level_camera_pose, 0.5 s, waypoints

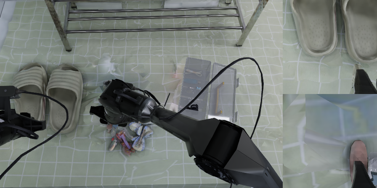R -82 739 276, -8 100 6, 98 9 -15, 27. L -288 593 226, -1 86 50, 100 -1 2, 20. Camera 761, 0 89 45, 100 0 0
R480685319492600506598509485027 L428648306499586550600499502020

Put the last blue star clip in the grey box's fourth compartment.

R480686320491599506598510485028 L428648306499586550600499502019
